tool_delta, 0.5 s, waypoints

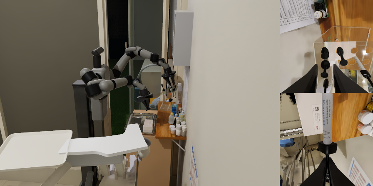R 55 661 1511, 25 93 -26, 95 -29 -12, 4. L 246 586 1810, 31 95 -10, -90 32 28, 24. Camera 810, 0 34 94, 100 0 0

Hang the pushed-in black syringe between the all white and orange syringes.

R500500500500500500496 L500500538500499498501
